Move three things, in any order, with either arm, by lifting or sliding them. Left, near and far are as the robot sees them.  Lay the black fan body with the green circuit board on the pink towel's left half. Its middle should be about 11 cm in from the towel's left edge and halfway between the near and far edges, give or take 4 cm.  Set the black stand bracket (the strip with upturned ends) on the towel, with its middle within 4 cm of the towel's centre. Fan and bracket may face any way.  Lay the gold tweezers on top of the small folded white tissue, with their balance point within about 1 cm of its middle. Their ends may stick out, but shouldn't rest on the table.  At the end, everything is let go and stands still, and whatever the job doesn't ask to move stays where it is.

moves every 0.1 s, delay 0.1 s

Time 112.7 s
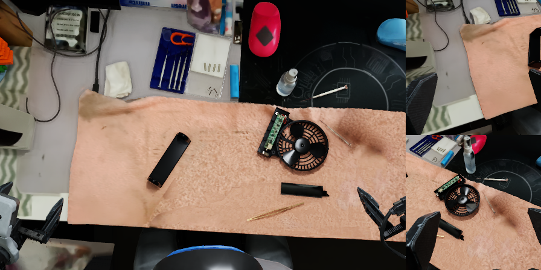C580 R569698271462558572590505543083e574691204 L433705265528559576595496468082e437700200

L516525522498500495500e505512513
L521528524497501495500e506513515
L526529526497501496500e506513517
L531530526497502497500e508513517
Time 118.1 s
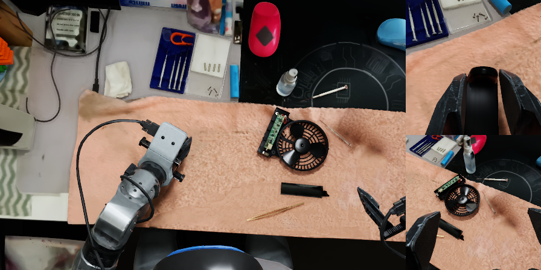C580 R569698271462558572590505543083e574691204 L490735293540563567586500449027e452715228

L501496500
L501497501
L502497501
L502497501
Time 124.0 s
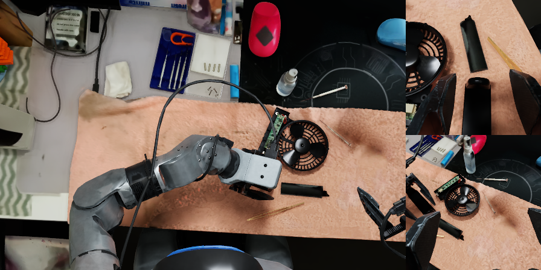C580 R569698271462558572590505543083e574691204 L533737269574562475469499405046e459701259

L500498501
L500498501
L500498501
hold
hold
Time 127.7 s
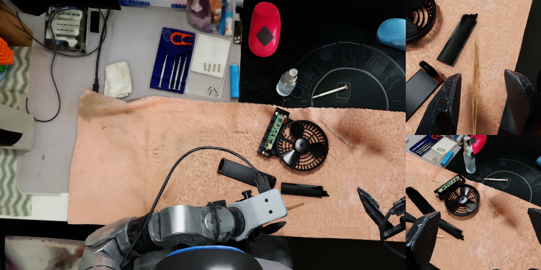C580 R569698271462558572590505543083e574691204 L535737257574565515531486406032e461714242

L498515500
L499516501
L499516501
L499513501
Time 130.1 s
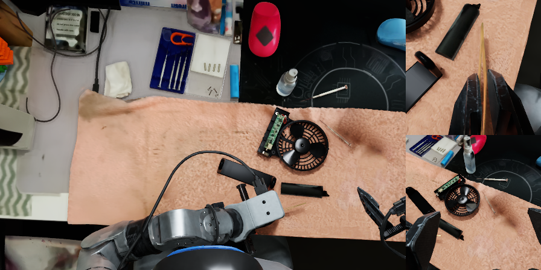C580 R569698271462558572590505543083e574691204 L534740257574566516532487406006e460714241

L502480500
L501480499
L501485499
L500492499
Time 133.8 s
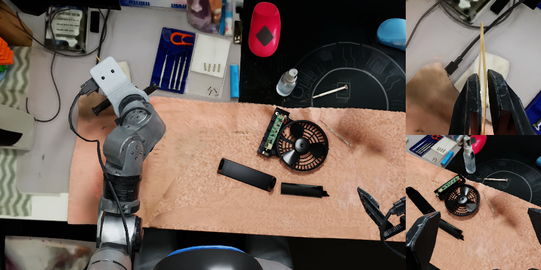C580 R569698271462558572590505543083e574691204 L456735320458566562581496559006e464711248

hold
L502504503
L505509506
L506512508
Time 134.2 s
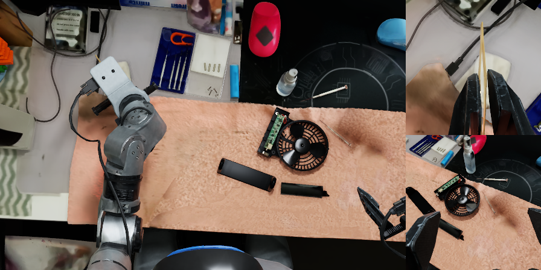C580 R569698271462558572590505543083e574691204 L456735320457566562581497559006e464711248

L506509506
L503509503
L502510501
L502511501
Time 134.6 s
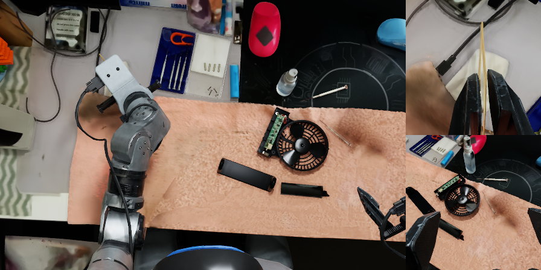C580 R569698271462558572590505543083e574691204 L457739322457566562581497559006e465710250

L501511499
L501510499
L501509499
L501507499
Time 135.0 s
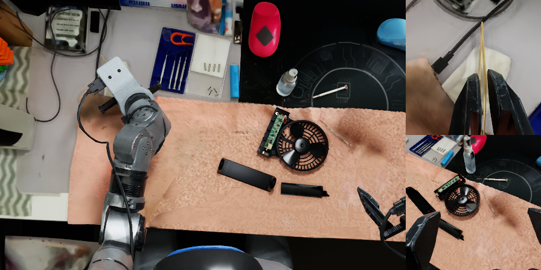C580 R569698271462558572590505543083e574691204 L457742322457566562581497559006e466711249

L502504499
L502503499
L502502499
L501502499
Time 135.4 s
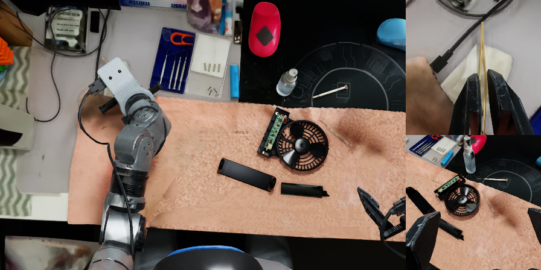C580 R569698271462558572590505543083e574691204 L457743322457566562581497559006e466711249

L502502499
L501502499500501500514
L501501499500500500514
L500500500500500500510
hold
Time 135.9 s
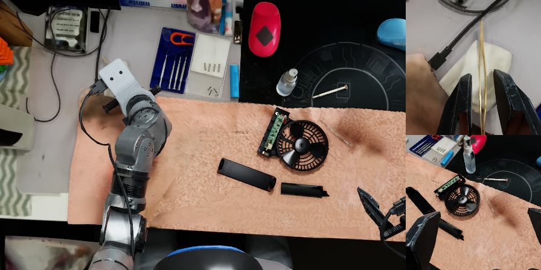C580 R569698271462558572590505543083e574691204 L458743322457566562581497559018e466711249

hold
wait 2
L500493500
L500487500
L501483500
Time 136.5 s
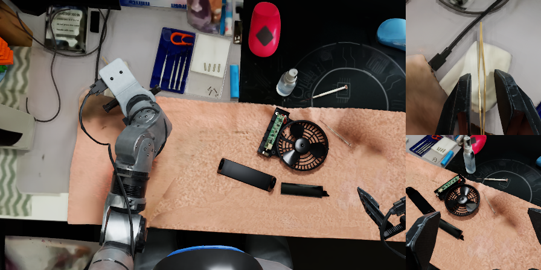C580 R569698271462558572590505543083e574691204 L458743322457566562581497559018e466711249

L500487501
L500489501500500499532
L500489500500500499532
L501492500500500499518
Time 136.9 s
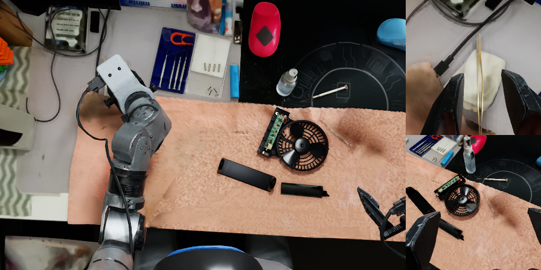C580 R569698271462558572590505543083e574691204 L458738322457565562581497558039e466710250

L501496500
L500499501
hold
hold
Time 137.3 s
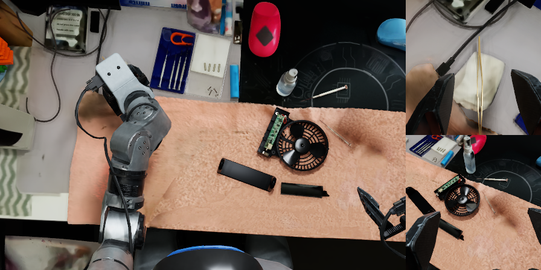C580 R569698271462558572590505543083e574691204 L458736322457565562581497559050e466710250

hold
hold
L505499501500502500500e500500500
L518496503501506499500e502499502
L537492506502512498500e504497504
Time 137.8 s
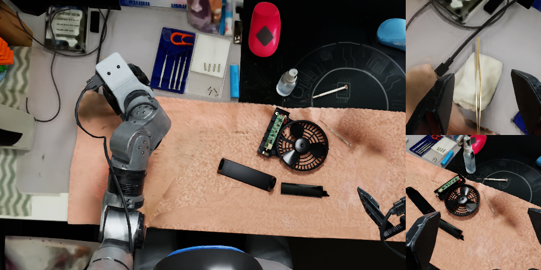C580 R569698271462558572590505543083e574691204 L459736322458566563582497558050e466710250

L557489507503518497500e506496506
L574487504503523496500e509494508
L585487497502527496500e510493509
L591488488500530497500e512492509
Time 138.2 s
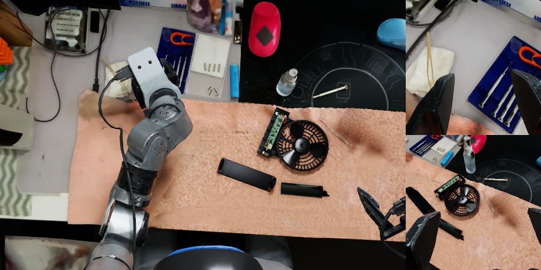C580 R569698271462558572590505543083e574691204 L478732325475564572592493538050e467708253

L592491477499532498500e512491509
L589497467497532500500e512491509
L581502458496531502500e512491508
L571507453494529504500e512492507
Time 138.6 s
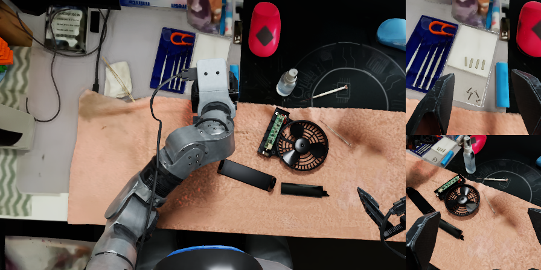C580 R569698271462558572590505543083e574691204 L509729318504565576600492501050e471705256

L557512451494527506500e511493505
L544514453494523506500e509494504
L531515459494519506500e507495503
L522511468495514505500e506496502
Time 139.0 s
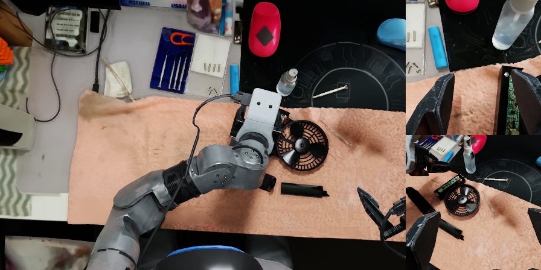C580 R569698271462558572590505543083e574691204 L527732305520570568596499473050e474702259

L513507479497508503500e505498501
L507503489498503501500e503499500
L504500496
L503498499
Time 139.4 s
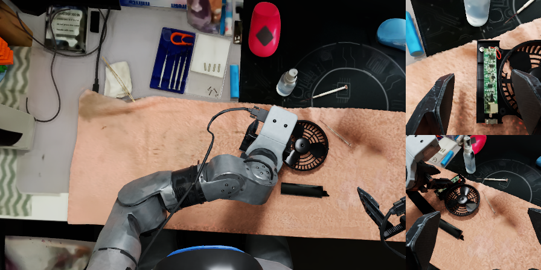C580 R569698271462558572590505543083e574691204 L532735296525574562592503460050e476701259

L502498500
L502498501
L502498501
L501499501
hold
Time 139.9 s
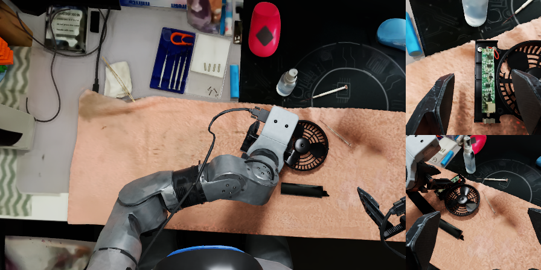C580 R569698271462558572590505543083e574691204 L532735296525574562592502460050e476701259

hold
hold
hold
L504505498500499500500
L507509496500498500500
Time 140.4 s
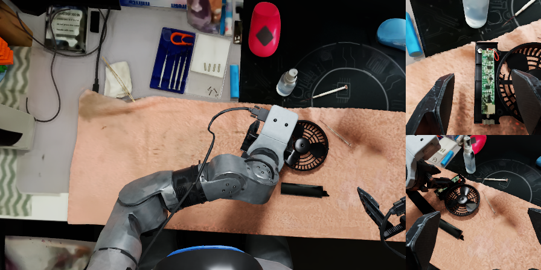C580 R569698271462558572590505543083e574691204 L533735296525574562592502461050e476701259

L505511497
L501512500
L499510501
L500510500
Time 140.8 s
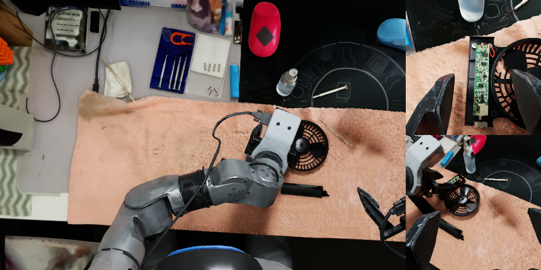C580 R569698271462558572590505543083e574691204 L534738296524574562593501463050e478702258

L500506500501500500492
L500503500501500500492
hold
hold
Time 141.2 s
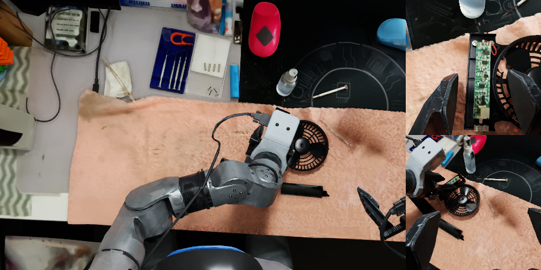C580 R569698271462558572590505543083e574691204 L534740296524574563593501463042e478703257

hold
hold
L500501499500501501460
L500500500500501500460
L500500500500500500471
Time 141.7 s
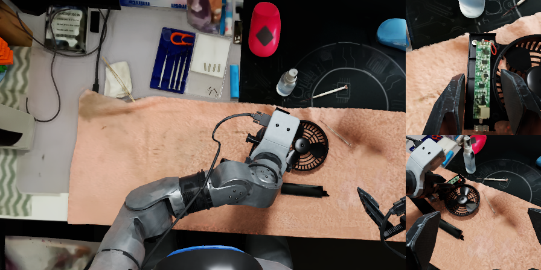C580 R569698271462558572590505543083e574691204 L534740296524574563593501463030e478703257

L500500500500500500471
L500500500500500500471
L500494500
L500488500
L501483499
L501480501
